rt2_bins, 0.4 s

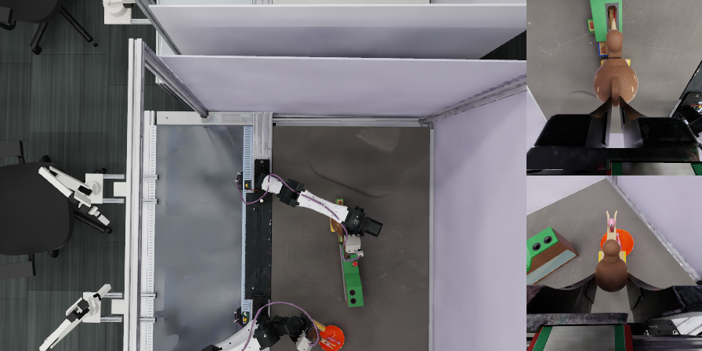R 210 -318 148, 81 -39 -43, -47 -88 -9, 54. L 360 135 186, 3 -37 -93, -100 -8 0, 13. Camera 56 289 2009, -3 2 -100, 100 1 -3

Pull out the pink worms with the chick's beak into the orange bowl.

0 128 128 127 128 129 128 219 128 128 128 128 128 128 255
